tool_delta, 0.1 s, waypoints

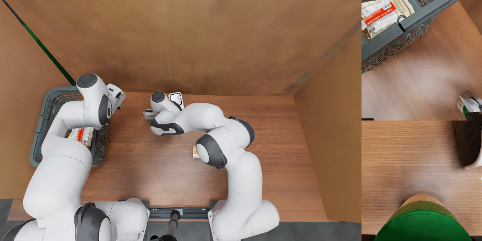R -95 1107 466, 0 100 0, 100 0 0, 77. L -306 833 373, 0 100 0, 51 0 86, 77. Camera 1179, 2 92 38, 100 -2 0

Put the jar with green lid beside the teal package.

R500500502500501501447 L501500500500500500501
